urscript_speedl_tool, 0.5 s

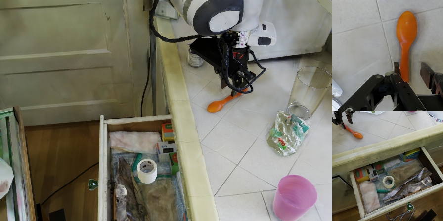R 177 589 660, 4 100 4, -62 -1 79, 38. Camera 641, 0 72 70, 100 0 0

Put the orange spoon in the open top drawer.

speedl(in_tool([0.003, -0.001, 0.028, 0.00, 0.00, -0.02]), a=5)
rq_move(147)
